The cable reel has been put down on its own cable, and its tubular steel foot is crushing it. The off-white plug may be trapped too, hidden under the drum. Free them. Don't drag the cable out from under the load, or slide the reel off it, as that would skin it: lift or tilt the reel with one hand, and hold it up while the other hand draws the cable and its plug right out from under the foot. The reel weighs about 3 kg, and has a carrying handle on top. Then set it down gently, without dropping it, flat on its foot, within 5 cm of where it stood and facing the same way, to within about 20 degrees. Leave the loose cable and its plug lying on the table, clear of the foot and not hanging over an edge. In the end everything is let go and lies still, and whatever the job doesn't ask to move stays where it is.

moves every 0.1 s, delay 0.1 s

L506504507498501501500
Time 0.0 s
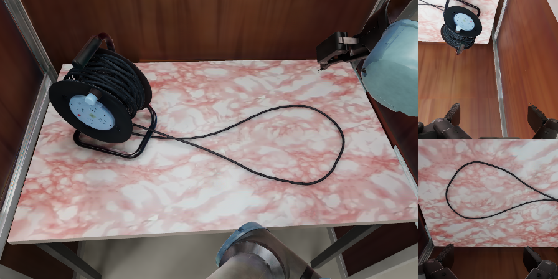C555 R564591360497587549400500493088 L419517296480551584402493481088

L522516528493502504500
L542535560485505508500
L557558593477508511500
L557581617471510510500
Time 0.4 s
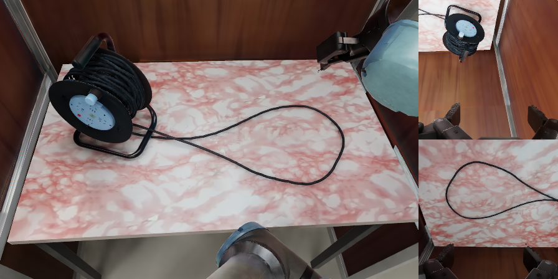C555 R564591360497587549400500493088 L431527314480561576402482489088

L535559581479507506500
L525573588478507503500
L516591600475510500500
L512583590478508500500
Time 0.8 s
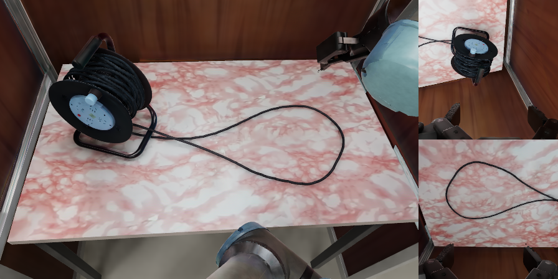C555 R564591360497587549400500493088 L441550343482578560403476503088

L499586583479508496500
L489596582479508493500
L488587573481507493500
L482580558485507491500
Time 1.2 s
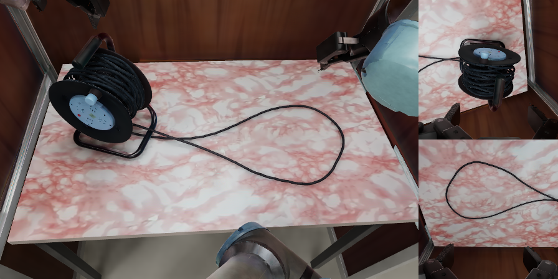C555 R564591360497587549400500493088 L440589380494594533403487522088

L478576550487506490500
L471589557486506488500
L481555533492503492500
L490525514497501496500
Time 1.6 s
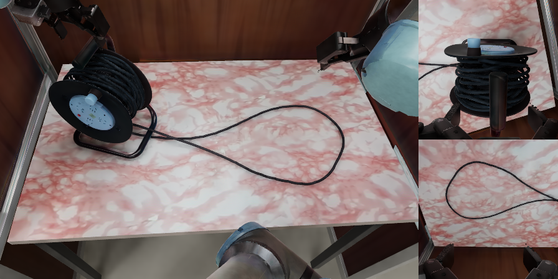C555 R564591360497587549400500493088 L432613396508598520404502529088

L498507503
hold
hold
hold
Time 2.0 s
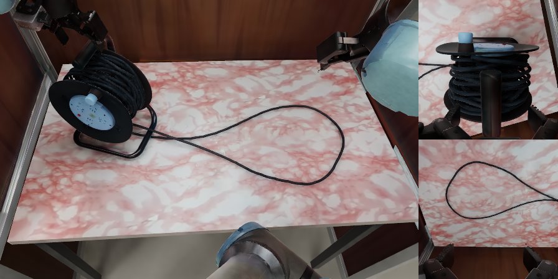C555 R564591360497587549400500493088 L432615397509598519404503529088

R500501502500499500500
R500505507499495499500
R499511514498489499500
R497519522496483498500
R495525529496478498500
R492533535495473497500
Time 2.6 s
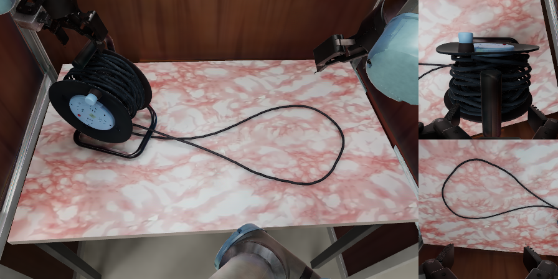C555 R564595365491588546402501479088 L432615397509598519404503529088

R488540538496469497500
R482548541496465497500
R476555542496462498500
R470563542496460499500
